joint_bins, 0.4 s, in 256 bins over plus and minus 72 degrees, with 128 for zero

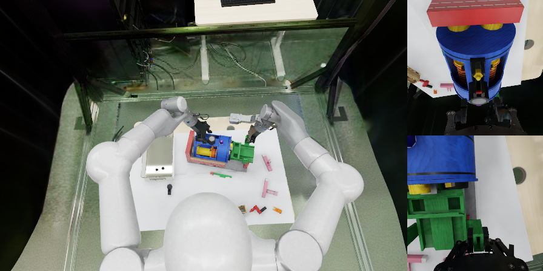R joints 74 41 -88 -65 21 32 64, 525 -219 147, 7 24 -97, 97 -24 1, 14. L joints -95 9 118 -50 124 -9 65, 511 -22 227, -12 -47 -87, 97 -24 0, 43. Camera 30 4 1229, 43 -1 -90, -6 -100 -2

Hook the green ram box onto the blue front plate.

131 128 123 128 133 127 126 0 128 128 128 128 128 128 128 152
